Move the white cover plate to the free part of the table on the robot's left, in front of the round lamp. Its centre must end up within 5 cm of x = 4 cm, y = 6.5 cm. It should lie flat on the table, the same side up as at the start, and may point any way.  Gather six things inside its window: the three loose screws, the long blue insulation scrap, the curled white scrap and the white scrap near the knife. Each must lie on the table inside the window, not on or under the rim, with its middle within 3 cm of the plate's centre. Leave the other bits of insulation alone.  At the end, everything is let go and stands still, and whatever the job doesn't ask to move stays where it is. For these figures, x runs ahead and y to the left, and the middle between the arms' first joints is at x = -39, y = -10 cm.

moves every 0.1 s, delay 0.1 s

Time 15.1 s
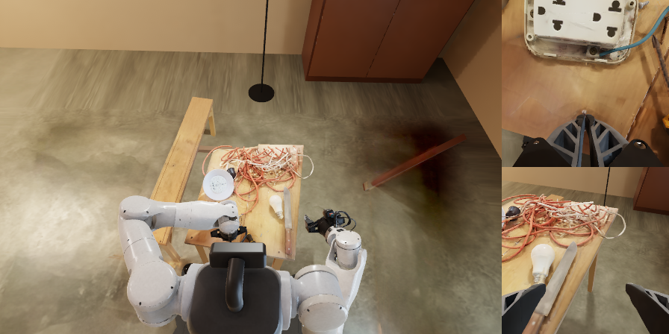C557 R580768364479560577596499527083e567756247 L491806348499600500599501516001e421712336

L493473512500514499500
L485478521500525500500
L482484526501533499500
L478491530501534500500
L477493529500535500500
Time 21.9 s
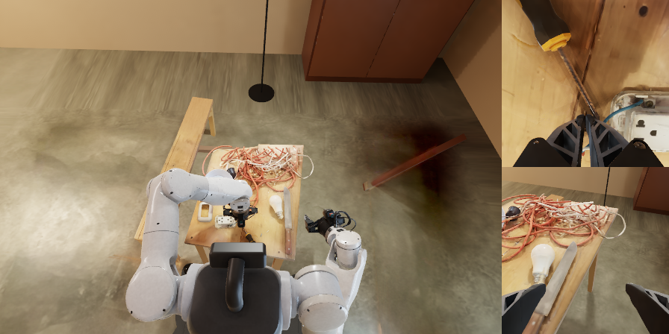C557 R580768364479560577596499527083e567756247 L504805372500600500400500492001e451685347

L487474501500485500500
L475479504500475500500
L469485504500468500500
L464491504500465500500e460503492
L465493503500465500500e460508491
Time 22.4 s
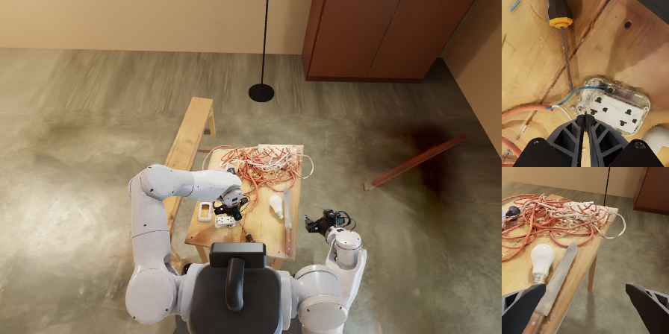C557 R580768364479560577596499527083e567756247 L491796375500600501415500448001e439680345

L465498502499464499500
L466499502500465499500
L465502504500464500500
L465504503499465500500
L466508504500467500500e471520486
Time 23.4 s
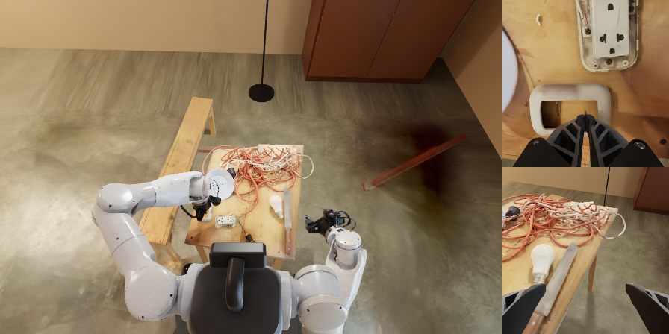C557 R580768364479560577596499527083e567756247 L461801378499600500498500400001e414691335

L502499501
hold
hold
L502507500
L503514500
L502516500
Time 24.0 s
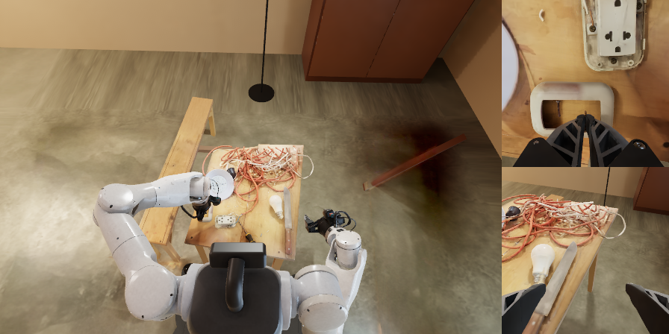C557 R580768364479560577596499527083e567756247 L462803378499600500498500400001e414693335

L501514501
L500510501
L500507501
L500503501500500500514
L500501501500500500508
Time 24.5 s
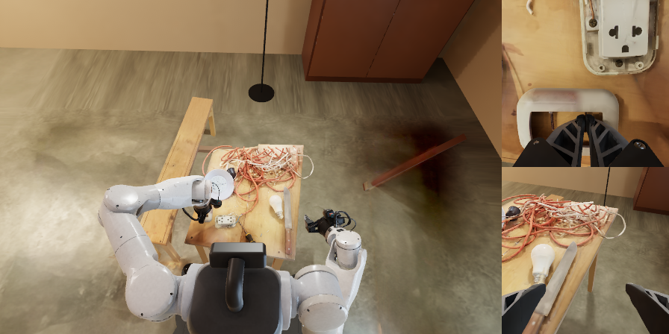C557 R580768364479560577596499527083e567756247 L462808378499600500499500400004e416696336

L500500501500500500505
hold
hold
hold
L500493500
L500486500
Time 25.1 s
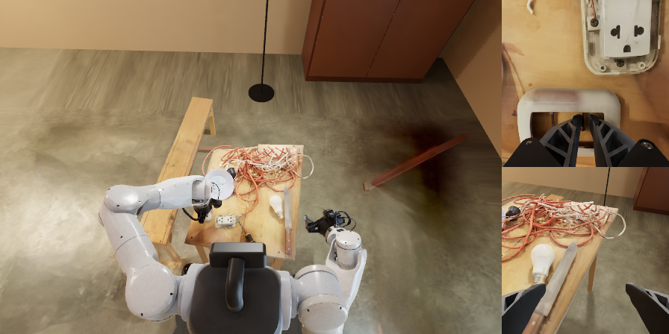C557 R580768364479560577596499527083e567756247 L462807378500600500498500400008e415695336

L507476500500497497508
L515471499500493495508
L531476498502485491505
L544483496502479488500
L549495491502478486494
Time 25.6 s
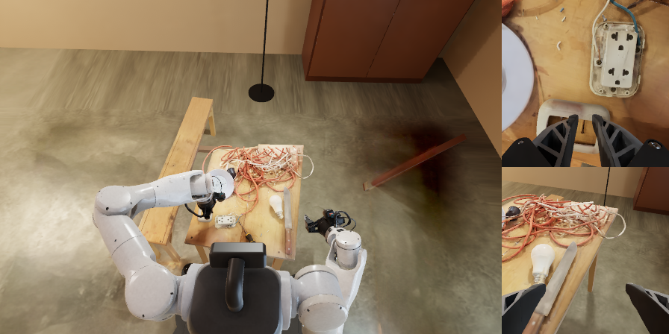C557 R580768364479560577596499527083e567756247 L474796378511599502519500402016e412697333

L551500494504478486494
L545509491504480488500
L542513492504482489500
L529515493503489493500e508519500
L518513495502494496500e507502505
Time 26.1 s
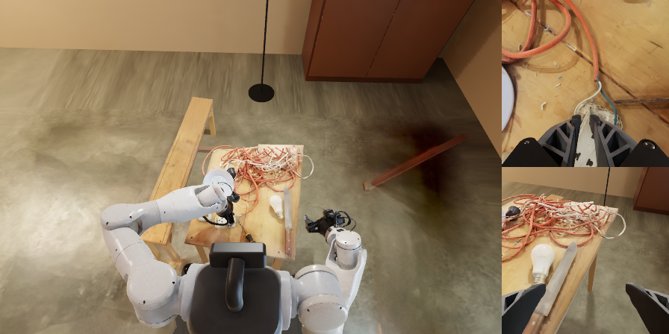C557 R580768364479560577596499527083e567756247 L496800374529594516550499414010e412714329

L504506501
L500502500
hold
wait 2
L500504501
L501509502
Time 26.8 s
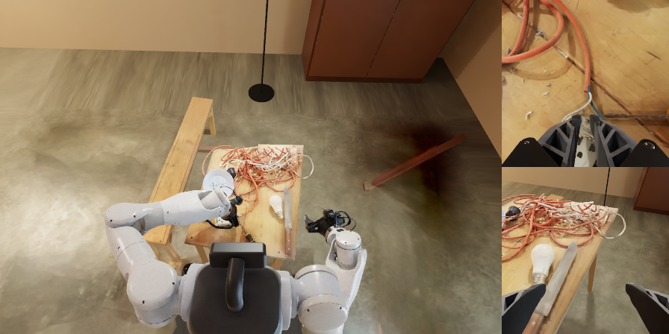C557 R580768364479560577596499527083e567756247 L497802375529594518553500415010e414714331

L503511503
L503511503e509493509
L503510504e509490511
L502508506
L502507503
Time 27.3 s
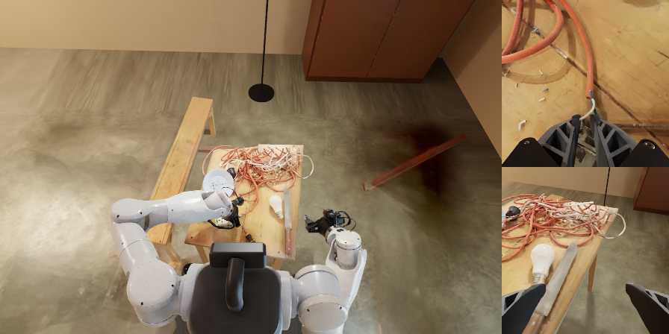C557 R580768364479560577596499527083e567756247 L499807377529594518553500415010e417713334

L502505501
L501504500
L501503500e504492505
L500502500e504492505
hold
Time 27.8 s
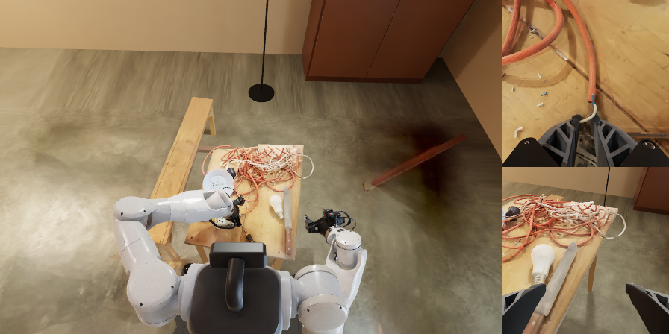C557 R580768364479560577596499527083e567756247 L500808377529594518553500415010e418712335

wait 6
L499500499
L498499498
L498500498
L499502499
L500501500500500500490e503493504
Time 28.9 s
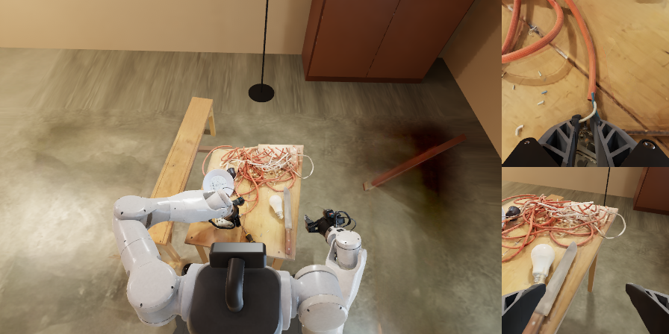C557 R580768364479560577596499527083e567756247 L499808377529594518553500415010e419711335

L499500499500500500490e503491504
hold
hold
hold
hold
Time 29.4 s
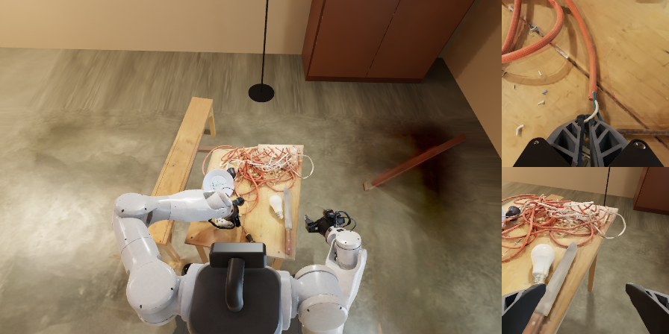C557 R580768364479560577596499527083e567756247 L499808377529594519553500415001e419709336

L500496500
L501492500
L499486498
L497482496
L488478497499505502500
L481475499498509504500e491470500
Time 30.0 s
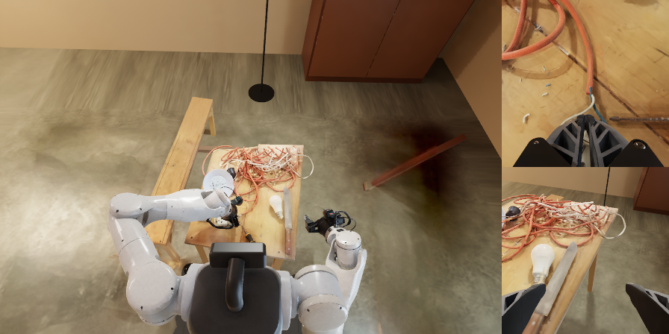C557 R580768364479560577596499527083e567756247 L496803374528595516550500413001e417704336

L466479508497515508500e496462503
L456486512495521511500
L448492520496522514500
L448496521498522514500
L453502519499520513500
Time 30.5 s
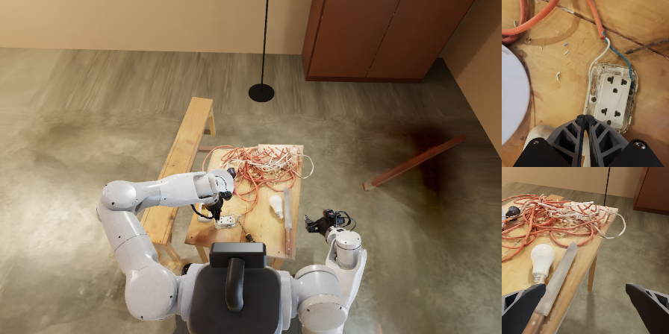C557 R580768364479560577596499527083e567756247 L474797380512599501516499401001e417689337

L458506517499517511500
L473508511500511507500
L483508508501506504500
L495504503500503502500
hold
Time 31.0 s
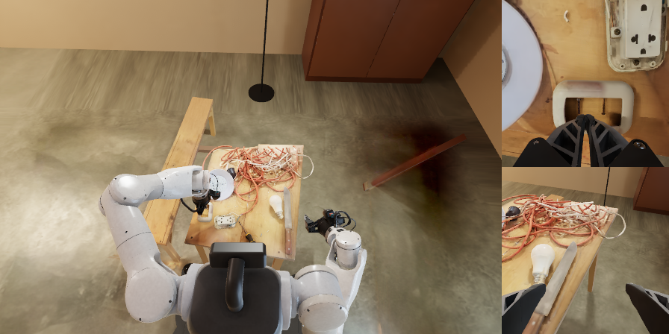C557 R580768364479560577596499527083e567756247 L461801385500600500499500400001e421685339

L502499501e498503499
L502499501e497503499
L502499501
hold
hold
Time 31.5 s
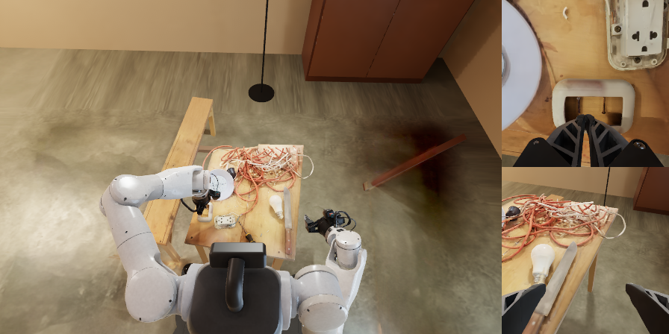C557 R580768364479560577596499527083e567756247 L461801385500600500499500400001e422686340

L501506500
L501512500
L501515499
L501513501
L500509501
L500506501
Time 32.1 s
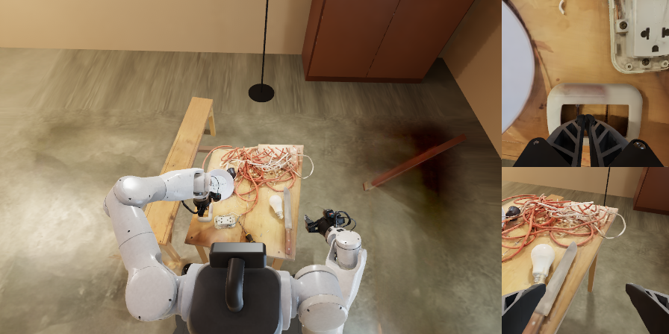C557 R580768364479560577596499527083e567756247 L461806385500600500499500400001e423689340

L500503501500500500514
L501502500500500500508
hold
hold
hold
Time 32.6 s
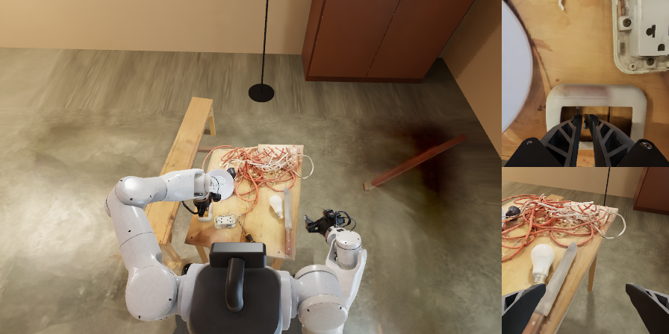C557 R580768364479560577596499527083e567756247 L461807385500600500499500400007e423689340

hold
L500494500
L500487500
L508476502501500499508
L516470503500500499508
L537476507500500500505
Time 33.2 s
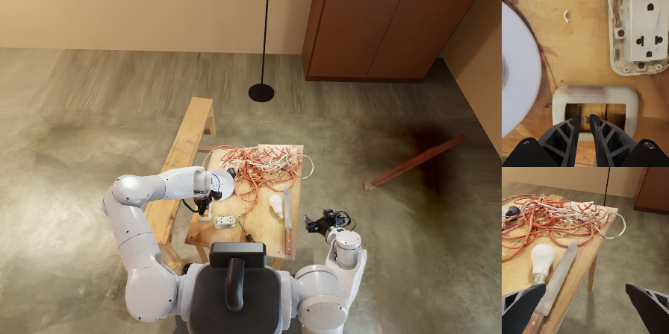C557 R580768364479560577596499527083e567756247 L465799385500600500499500400014e425688341

L553486511
L555502510e534517515
L545513511e532524512
L527518505
L514514504
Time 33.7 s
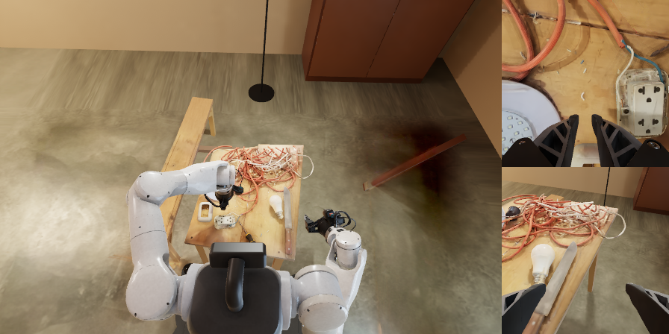C557 R580768364479560577596499527083e567756247 L488800389500600500498500400014e437691346

L503508503
L502502501
hold
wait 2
L500505500
L500511500
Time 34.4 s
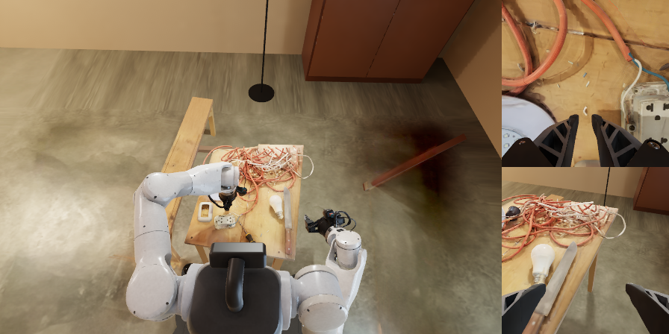C557 R580768364479560577596499527083e567756247 L489802390500600500499500400014e441694346

L500515500
L500514500
L499511500
L499508500
L498505500
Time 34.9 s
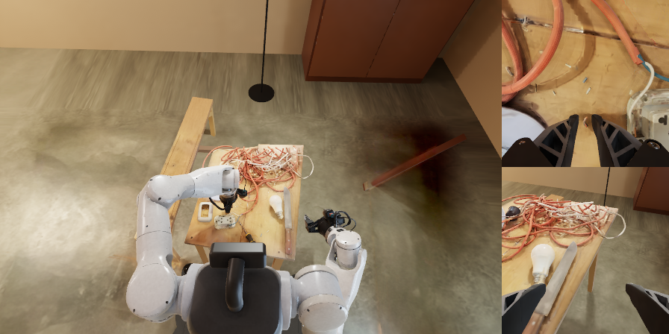C557 R580768364479560577596499527083e567756247 L489808390500600500499500400014e442697346

L498503500
L499501500500501500485
L499500500500501500485
L498500500500500500495
hold
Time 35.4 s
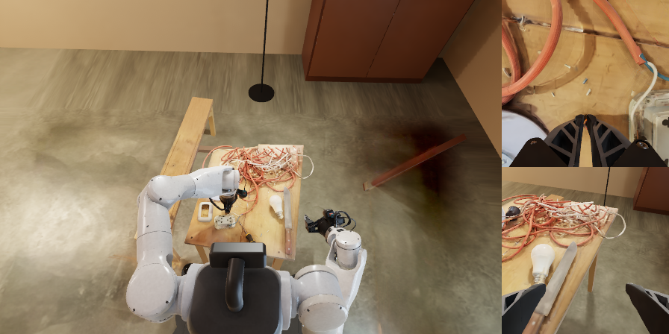C557 R580768364479560577596499527083e567756247 L489808390500600500498500400003e442698346

hold
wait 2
L500492500
L500485500
L494475498
L488469495
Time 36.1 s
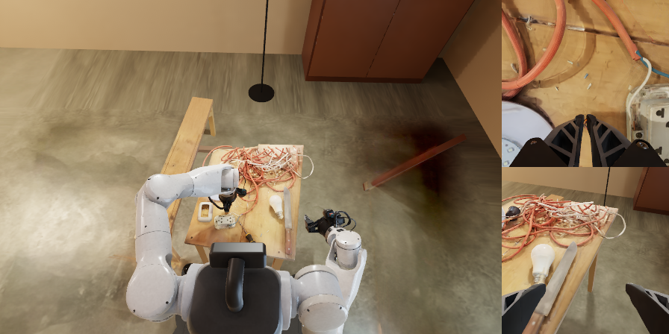C557 R580768364479560577596499527083e567756247 L488803390500600500498500400003e438694345

L468474490
L451483483
L445499481
L453508482
L469513486
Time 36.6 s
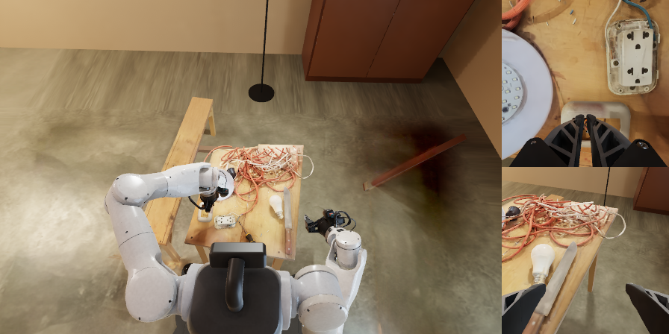C557 R580768364479560577596499527083e567756247 L465797384500600500499500400003e422686340

L483513493e487510493
L496508497e495509497
L499503498
L502499501
hold
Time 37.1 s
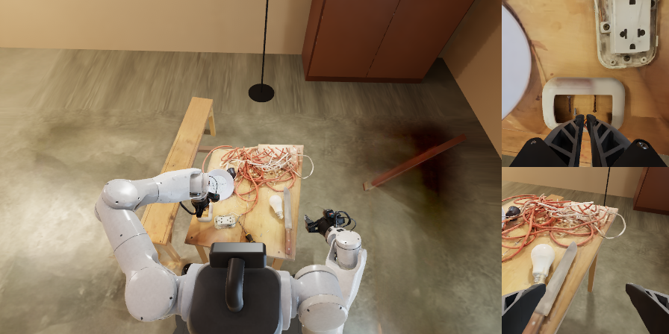C557 R580768364479560577596499527083e567756247 L461801382500600500498500400003e417689337

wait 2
L501506500
L501512500
L501515499
L501513500
L501509500
L501506500
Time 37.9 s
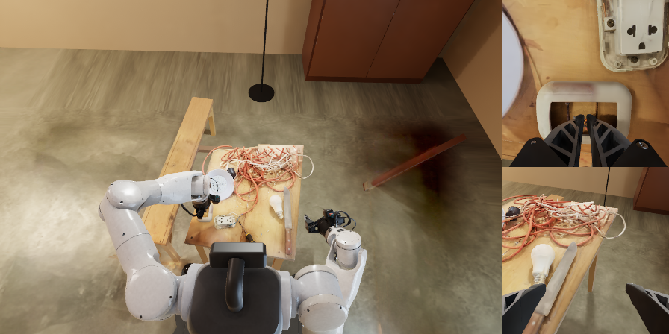C557 R580768364479560577596499527083e567756247 L461806382500600500499500400003e418691338

L501504500500500500514
L500502500500500500507
hold
hold
hold
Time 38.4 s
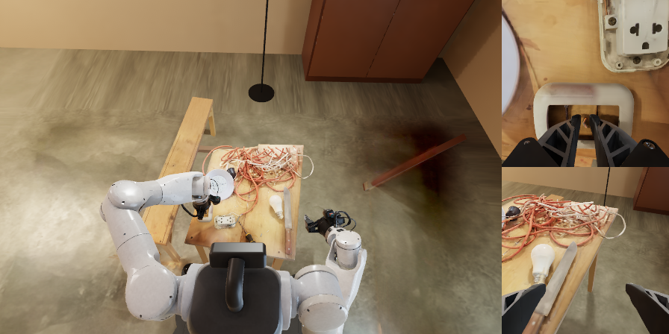C557 R580768364479560577596499527083e567756247 L461807382500600500499500400010e419692338

hold
L500493500
L500485500
L511479496500495500506
L522478491500489500506
L537482485500483499500
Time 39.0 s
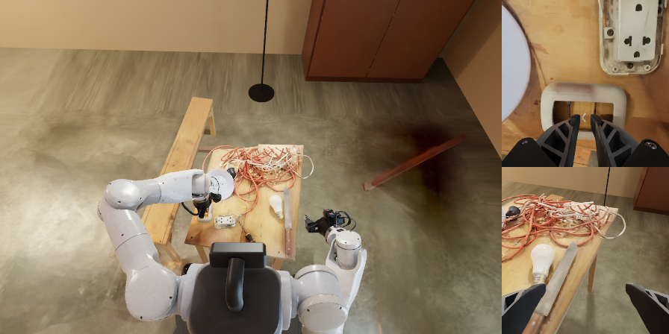C557 R580768364479560577596499527083e567756247 L465800381500600500507500400015e419690338

L545486481500478500500
L550493477499477500500
L551495477499477499500
L549496480500474501500e535494516
L554497476500471502500e541497516
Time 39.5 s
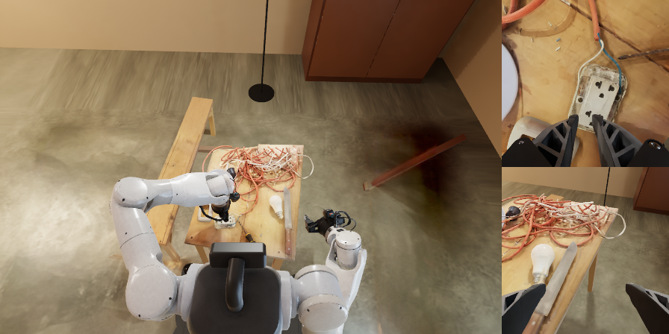C557 R580768364479560577596499527083e567756247 L486796373502600500543500410015e428691342

L559499472499470502500e549496517
L561501470499468502500e555496516
L559504471499467503500e557501513
L556507473499469503500e553510509
L548511477499476502500
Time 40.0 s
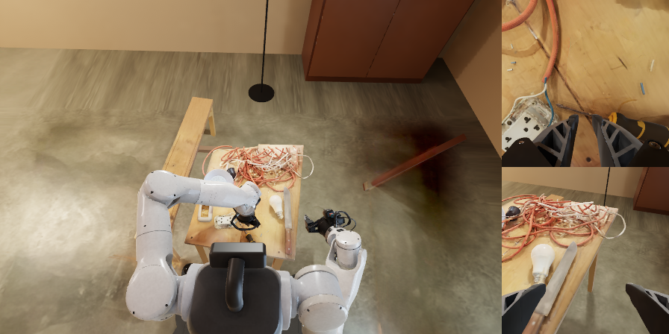C557 R580768364479560577596499527083e567756247 L514797360500600500581500442015e447693347

L541512484500481500500
L528511490500488500500
L518510493500493500500e509526497
L507506498500496500500e500521498
L503503497
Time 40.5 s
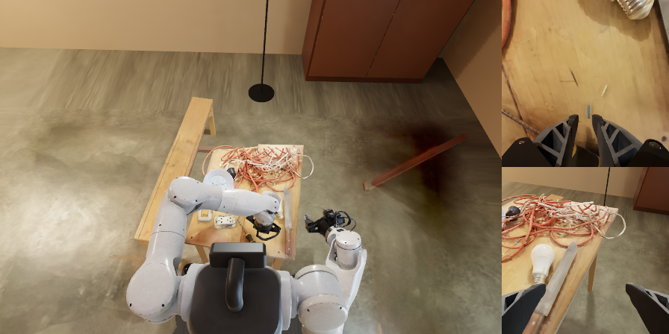C557 R580768364479560577596499527083e567756247 L527802354500600500591500459015e459701347

hold
hold
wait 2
L500506501
L499512501
L499514499
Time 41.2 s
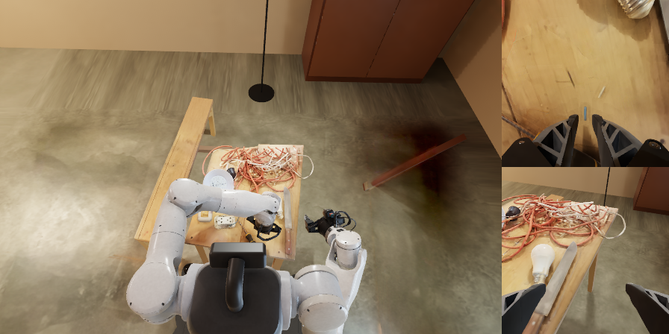C557 R580768364479560577596499527083e567756247 L527804355500600500592500460015e459704347

L500513499e499517497
L500511499e498517497
L500509498
L500504500
L501502500
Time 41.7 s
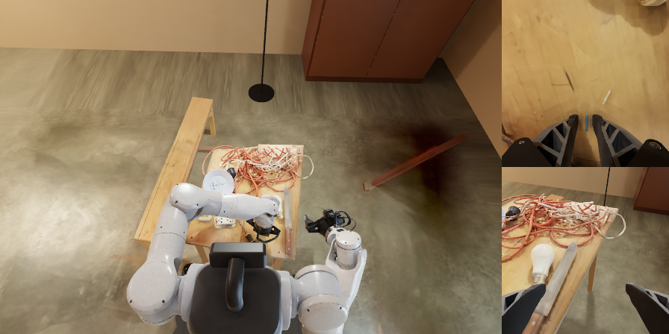C557 R580768364479560577596499527083e567756247 L527808355500600500592500460015e459709346

L501501499500501500485
L501500499500501500485
L500500499500500500495e498506499
Le498506499
hold
